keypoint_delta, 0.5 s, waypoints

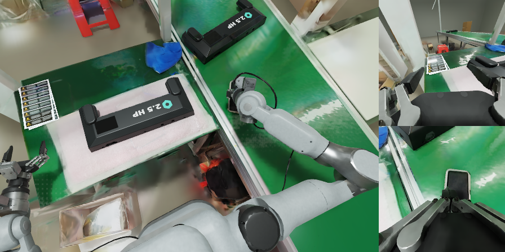R 260 837 490, 6 80 60, 100 -3 -6, 0. L -533 751 199, -20 24 95, 98 1 20, 100. Camera 880, 6 94 35, 100 -7 0

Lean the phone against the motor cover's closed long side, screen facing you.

R521504506437507499574507478
